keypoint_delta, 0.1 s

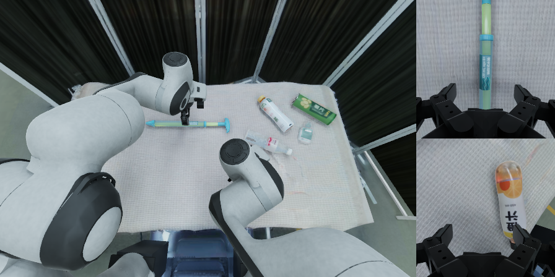R 144 718 107, 26 96 -6, 58 -21 -78, 85. L -94 738 405, 0 100 0, -2 0 -100, 85. Camera 848, 0 93 37, 100 0 0

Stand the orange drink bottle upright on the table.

R505511444518499499524490518 L500500500
